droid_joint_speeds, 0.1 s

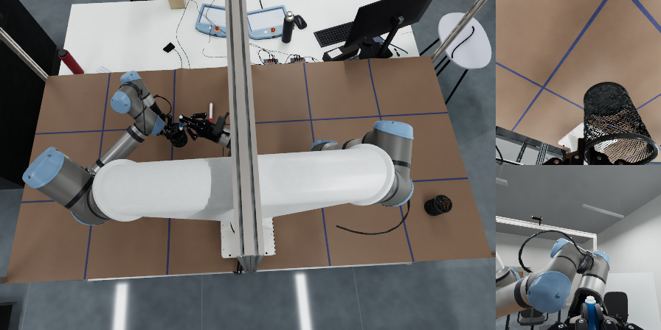R joints 18 -28 66 18 76 8, 412 241 434, 38 89 26, 92 -39 -1, 14. L joints -63 -116 -113 -31 -160 -43, 408 340 291, -49 -32 -81, 56 -83 0, 9. Camera -250 -5 1615, 35 -1 -94, -6 -100 -1

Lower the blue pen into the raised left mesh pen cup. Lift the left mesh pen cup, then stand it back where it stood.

[0.00, -0.02, 0.03, -0.03, -0.01, 0.02, 1.00, 0.00, 0.01, 0.00, 0.00, 0.00, 0.01, 1.00]
